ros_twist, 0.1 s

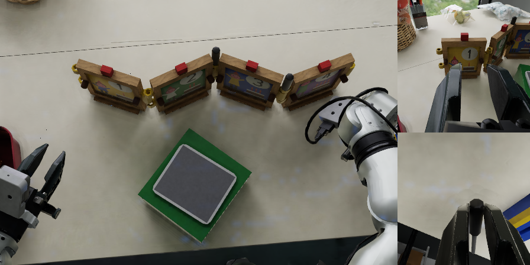R 289 -291 42, -15 -15 -98, 71 -70 0, 12. L 280 217 200, 87 -44 -20, -45 -89 1, 25. Camera 85 14 946, 28 -2 -96, -6 -100 0

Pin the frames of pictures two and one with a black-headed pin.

right_twist: {linear: {x: 0.071, y: 0.211, z: 0.158}, angular: {x: 0.68, y: -0.65, z: 0.02}}
right_gripper: {position: 0.000}
left_twist: {linear: {x: 0.000, y: 0.000, z: 0.000}, angular: {x: 0.00, y: 0.00, z: 0.00}}
left_gripper: {position: 0.025}
